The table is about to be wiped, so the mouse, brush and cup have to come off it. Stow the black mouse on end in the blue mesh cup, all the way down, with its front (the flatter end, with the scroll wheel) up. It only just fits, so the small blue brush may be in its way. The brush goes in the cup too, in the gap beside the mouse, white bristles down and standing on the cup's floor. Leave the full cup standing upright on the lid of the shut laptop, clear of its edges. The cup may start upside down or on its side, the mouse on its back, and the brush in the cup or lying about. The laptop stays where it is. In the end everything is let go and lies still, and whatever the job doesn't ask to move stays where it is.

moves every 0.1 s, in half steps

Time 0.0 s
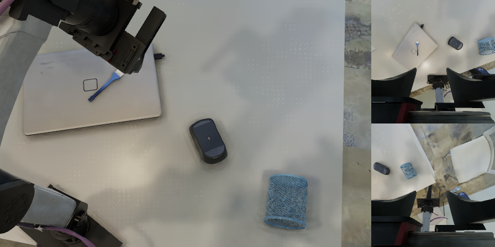C568 R583627250529587539579500439087 L473628333527589537580501440087

L512508488507504501460
L525516477515510505460
L539522458525516507472
L539518444534516509494
L523508456529508507500
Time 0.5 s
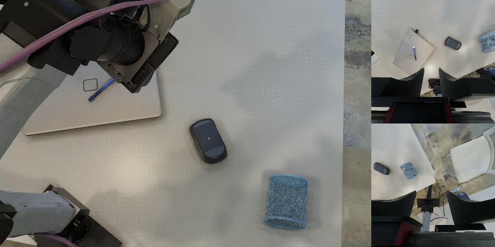C568 R583627250529587539579500439087 L482634325530585542570510430042

L519512462530504509500
L526520465534506509500
L523520467530506509500
L521518467534504508500
L527518467537504506500
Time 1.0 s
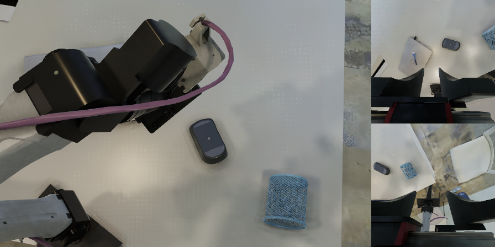C568 R583627250529587539579500439087 L490640316532578553560527425042

L520516470533502506500
L519516473535502507500
L527514471539504505500
L522510475534502503500
L522512475536502504500
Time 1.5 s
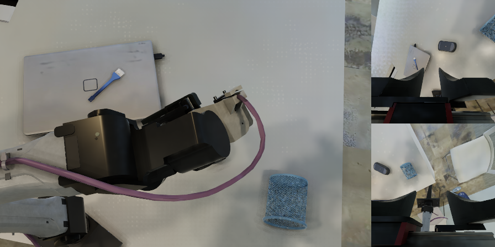C568 R583627250529587539579500439087 L498647306535569563548545425042

L531514472538504503500
L528514473535504505500
L530518474535504507500
L535520470539506505500
L530518474534506503500
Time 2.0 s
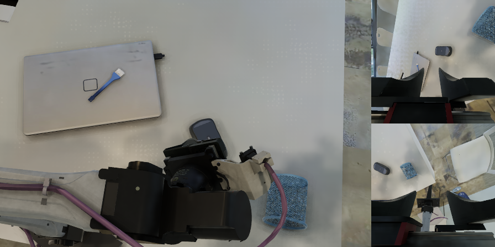C568 R583627250529587539579500439087 L507653297540557571537561430042

L530520474536506504500
L537518469538508503500
L531516472535508505500
L531518470538510508500
L537516465542512506500
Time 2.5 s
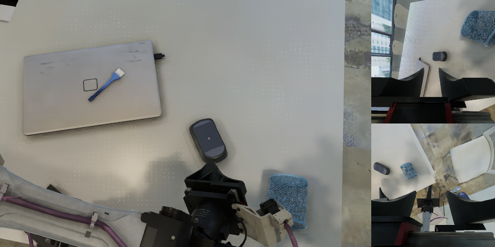C568 R583627250529587539579500439087 L516659288546545576529574439042

L531514470538512508500
L529516470540512513500
L534514466541514511500
L531514470540512512500
L528518469542514517500
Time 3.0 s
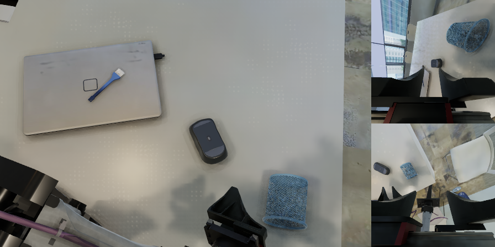C568 R583627250529587539579500439087 L526665279555531578521585451042

L534518466546514515500
L526516469542512517500
L522526475548512525500
L529530477547514524500
L525530481547512528500
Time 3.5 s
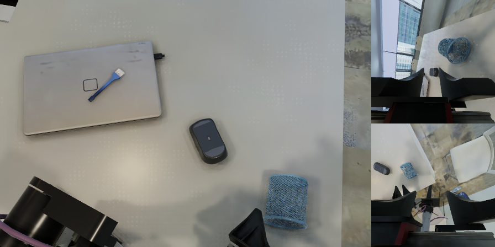C568 R583627250529587539579500439087 L536672271564516575519591464042

L518538490550510537500
L520538496544508533500
L518538497542508532500
L515534500537508532500
L511524500531506528500
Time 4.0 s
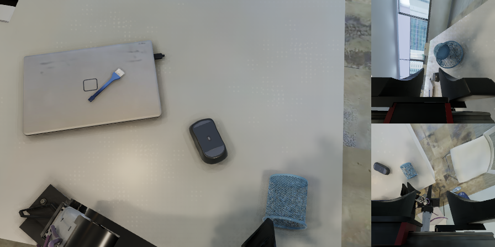C568 R583627250529587539579500439087 L542679268568507573509598482042

L512520497525506524500
L514518496520506517500
L516518496516506513500
L517516493514506512500
L518514492511506511500
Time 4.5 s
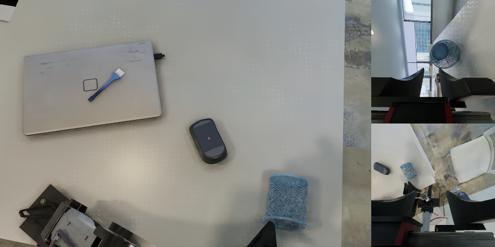C568 R583627250529587539579500439087 L543683268569505573501600492042

L523510493509508505500
L525506492507506501500
L521504493505506502500
L516500496503504503500
L514496496
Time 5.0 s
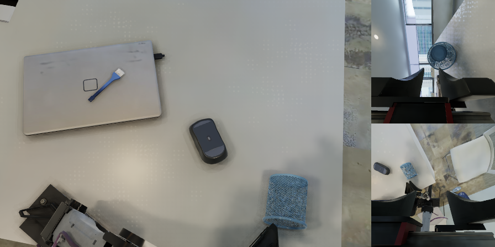C568 R583627250529587539579500439087 L544684267570504571498600496042

L513496499
L513496499
L511498500
L506500500
hold
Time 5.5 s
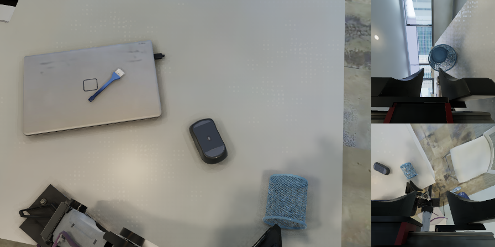C568 R583627250529587539579500439087 L545684267571504570499600496042

hold
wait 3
L507496506
L511494511
L521494519
L526494526
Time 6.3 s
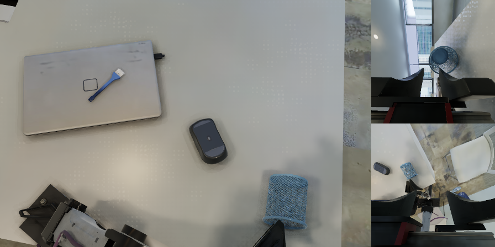C568 R583627250529587539579500439087 L548683270570504571500600495042

L532496530
L535500531
L533502527
L531504522
L523504514
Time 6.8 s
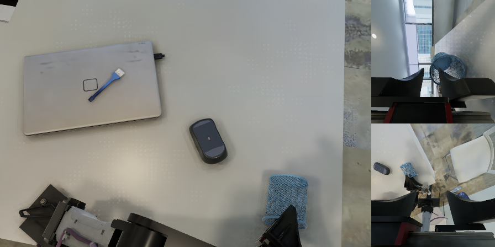C568 R583627250529587539579500439087 L554683276570503571500600495042

L518504507
L512504502
L506502500
L504502498
hold
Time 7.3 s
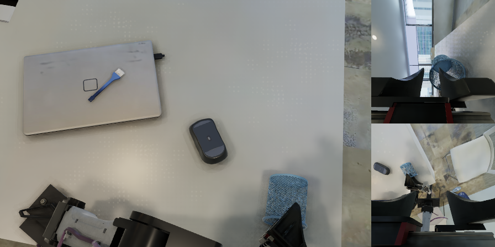C568 R583627250529587539579500439087 L556683277571504570500600495042

hold
hold
L500502500501500502460
L500500500502500499460
L500500500500500500479
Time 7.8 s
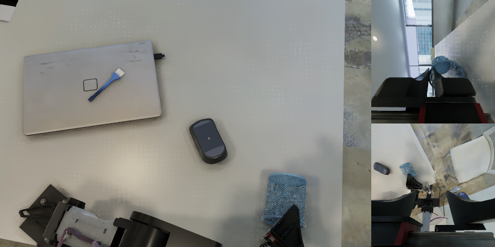C568 R583627250529587539579500439087 L556683277571504570499600496011

L498502501500498500489
L498498501500498500489
L498498501500498500489
L496476502
L494454502
L476428515493496494490
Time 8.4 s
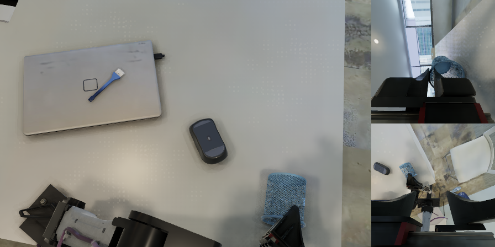C568 R583627250529587539579500439087 L556683277571506570494600498011

L456402525486492487490
L436404540478488479490
L424424547472486475490
L417450550473484477490
L414462549470482476490
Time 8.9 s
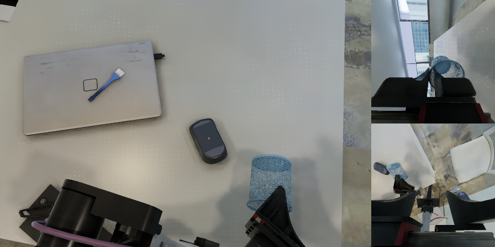C568 R583627250529587539579500439087 L545670284567512573496599487011

L414464547469480474490
L413462550470480471490
L435470536478484473490
L435474536478484474490
L427480537477484481490
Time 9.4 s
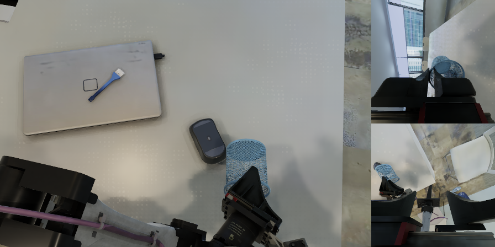C568 R583627250529587539579500439087 L532665293561518577504596474011

L415476547474482479490
L440474532478486474490
L443480530478488474490
L434492534477490481490
L421488544474486480490
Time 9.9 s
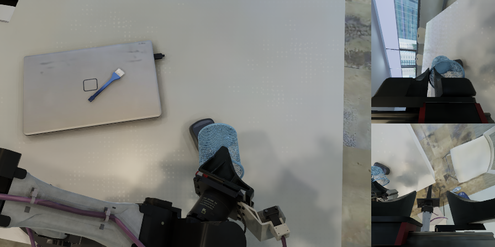C568 R583627250529587539579500439087 L518661301554525581512592463011

L444486528480490478490
L448490526480490478490
L437500531478490483490
L422496542475488482490
L446494527481492480490
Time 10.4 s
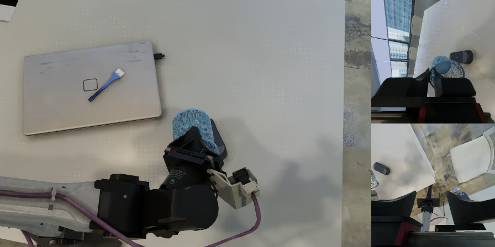C568 R583627250529587539579500439087 L505657310548531582524585454011

L449498524481492482490
L443508529479492487490
L429504537477490486490
L451502523482494484490
L455504521481496486490
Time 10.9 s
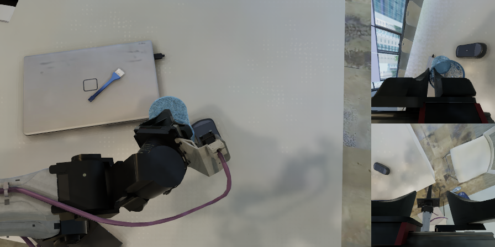C568 R583627250529587539579500439087 L493656317543537582533578447011

L448510526479496487490
L435504536477492486490
L461498521485498485490
L467498518483502485490
L461496525483502485490
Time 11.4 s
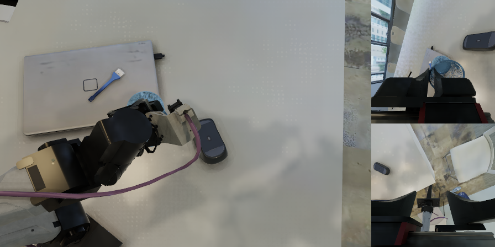C568 R583627250529587539579500439087 L479659325536548580543568440011

L445490534483498485490
L474480520489506485490
L478480520489508485490
L470486526487506486490
L453486537486502487490
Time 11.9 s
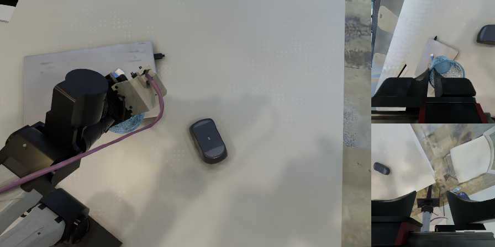C568 R583627250529587539579500439087 L465659332531555578554557438011

L475486523491508489490
L480492524491510489490
L471494530488508488490
L454492541487502486490
L476490530493508488490
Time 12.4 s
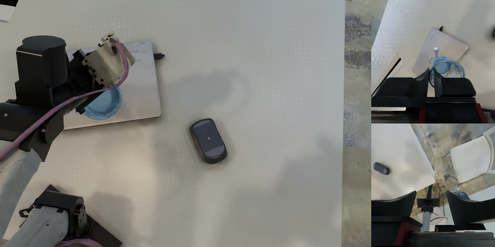C568 R583627250529587539579500439087 L453662340529563572562545436011

L477492527493508490490
L468490533493506488490
L451494544489500489490
L470492532494504492490
L470492532494504492490
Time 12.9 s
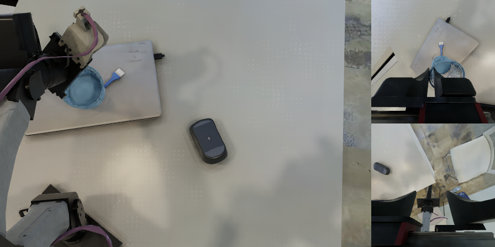C568 R583627250529587539579500439087 L442665346529570565567533434011

L461494536493502490490
L444498547489498489490
L466498534494502492490
L465496536496502491490
L460496539493500490490
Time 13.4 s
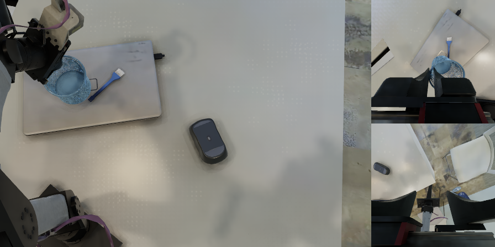C568 R583627250529587539579500439087 L431667353529576558573522435011

L443502550489496489490
L464502537494498492490
L465500534495498493490
L466496534495498493490
L460498539495498493490
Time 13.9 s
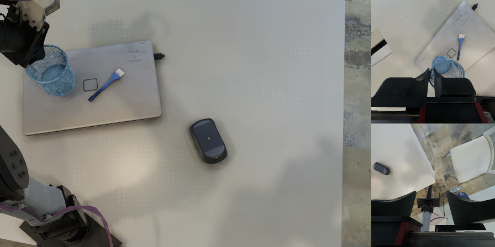C568 R583627250529587539579500439087 L420670360529580552578512438011

L466502532495498493490
L478498525498500494490
L483494522500500496490
L489492520500502496490
L491494519500502496490
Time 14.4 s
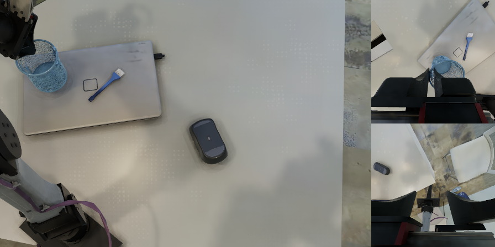C568 R583627250529587539579500439087 L414672364529583548580506440011

L490496517500502496490
L491496515502500495490
L491494515502500495490
L493494514
L497492514502502495490
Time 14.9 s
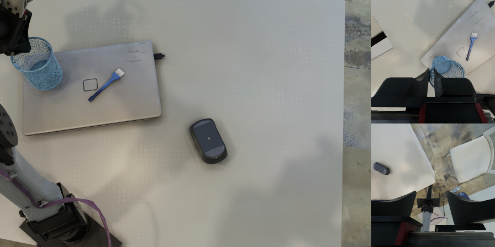C568 R583627250529587539579500439087 L411673366529583547581504442011

L502492510
L506492508503504497490
L508490508505504496490
L508492508505504496490
L507494506
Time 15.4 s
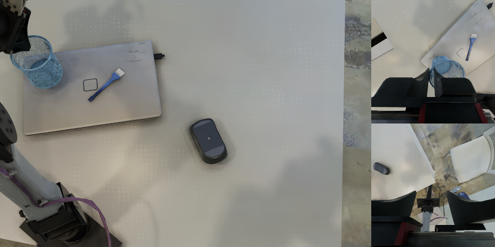C568 R583627250529587539579500439087 L411673366531583547581503441011

L503496503
hold
hold
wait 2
L504510500
L512518502498500501490
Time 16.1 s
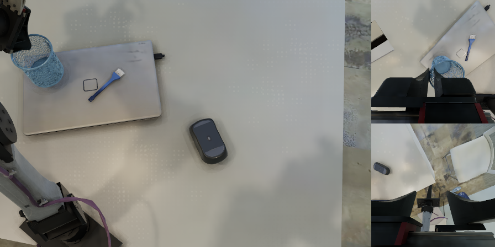C568 R583627250529587539579500439087 L411672367532582548580504440011

L518534501496500500490
L522550495491500499490
L525558487488500498490
L524558485486498497490
L518542486488498498490
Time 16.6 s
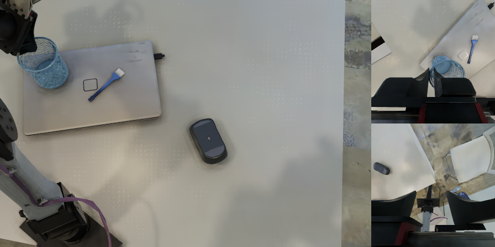C568 R583627250529587539579500439087 L413677368533582547579503439011

L512530486489496500490
L510524487492496501490
L510522487492496501490
L510522487492496501523
L510522487492498501523
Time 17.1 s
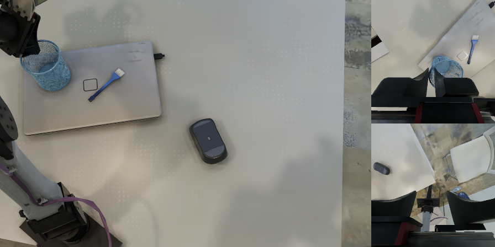C568 R583627250529587539579500439087 L414679368533582546580502440024

L506516489494498500518
L501510493
L500504496
hold
L492484490
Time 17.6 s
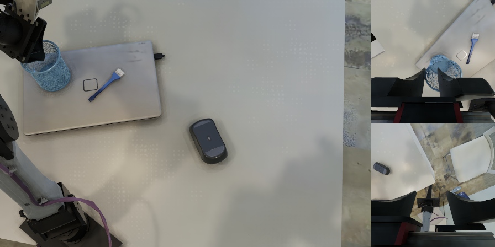C568 R583627250529587539579500439087 L414681366532584544580501440033

L483468481
L480442469500498500500
L479412470506496504500
L503394477508490508500
L533390480505486511500
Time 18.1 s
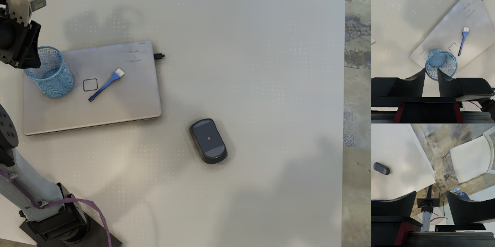C568 R583627250529587539579500439087 L416674358532587538582494444033

L557410480498480510500
L571432483492476506500
L570446481487470505500
L544456486491472504500
L545458488493470505500
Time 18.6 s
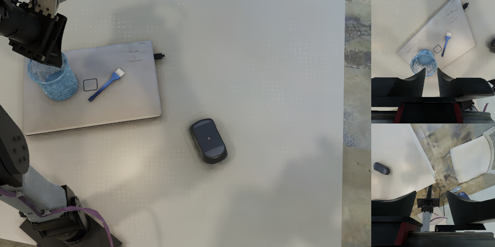C568 R583627250529587539579500439087 L431668353526591531588491453033

L552456485493468505500
L569454479489468505500
L548458486495472504500
L545462489495470504500
L553466486493468505500
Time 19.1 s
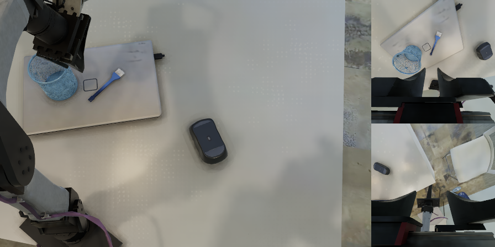C568 R583627250529587539579501439087 L444666348520595523594488467033

L570466481492468506500
L550468490497474503500
L548474491497470503540
L554480490493468503540
L569484484491468504533
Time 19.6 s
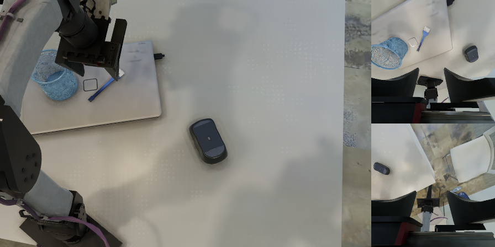C568 R583627250529587539579501439087 L458665343515598516597488481075

L552486493494474502511
L550498494490472502506
L555506492486470504500
L573512487484468503500
L553506493490474502500
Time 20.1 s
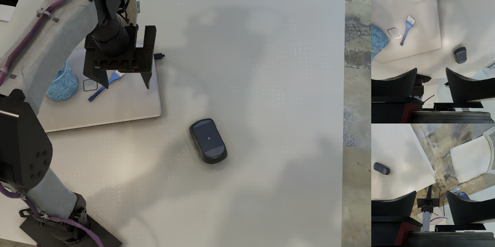C568 R583627250529587539579501439087 L471668338513599507599488496083

L552508495490472502500
L558512493488472503500
L573522487486470504500
L555516492490476502500
L553516493490474502500
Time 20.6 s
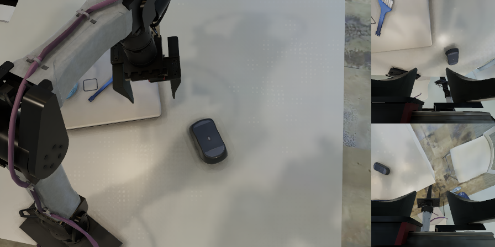C568 R583627250529587539579501439087 L483673334510600499599491511083

L560520494487472501500
L574530490485472500500
L559520497491476499500
L561518496490476498500
L562516498492476497500
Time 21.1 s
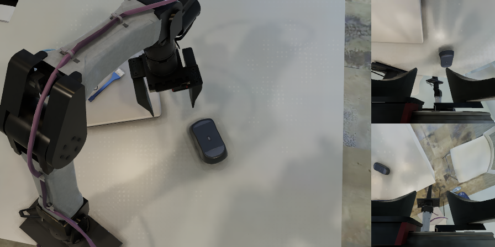C568 R583627250529587539579501439087 L493680330507599491597496524083

L564522497490478496500
L557518496490482496500
L544508501493484494500
L541504504496486495500
L536502504496488495500
